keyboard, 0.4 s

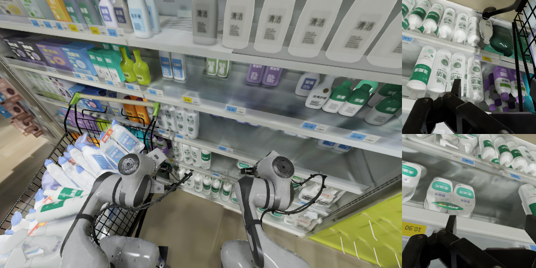R 263 754 430, 3 89 46, -100 2 3, 89. L -220 745 443, 4 88 47, -100 2 5, 89. Camera 1134, -1 73 68, 100 1 0

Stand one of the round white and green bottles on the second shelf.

R> d43 r12 s33 e1 L> a7 r37 s25 k3 q10 l6
